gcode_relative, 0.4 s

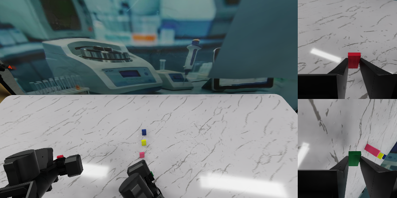R 332 0 48, 65 10 -75, 64 45 62, 17. L 386 318 79, 72 18 -67, 24 -97 0, 17. Camera 182 -11 619, 69 1 -72, 1 -100 -1

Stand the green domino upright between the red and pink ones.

T1 G91 G1 X10.2 Y7.6 Z1.9 A17.9 B2.0 C-16.4 S12.6
T2 G91 G1 X0.0 Y0.0 Z0.0 A0.0 B0.0 C0.0 S13.2
